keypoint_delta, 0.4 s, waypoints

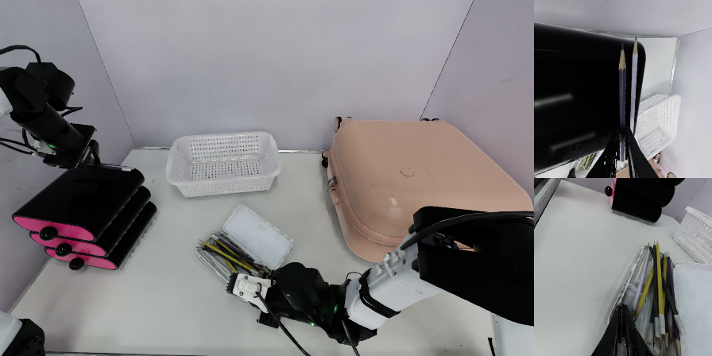R -41 575 260, -79 48 38, 26 -31 92, 0. L -410 378 475, -2 92 39, 11 -38 92, 5. Camera 601, 1 66 75, 100 -2 0

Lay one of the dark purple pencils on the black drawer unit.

R500500501503505498502505498 L493511509503497504504494515
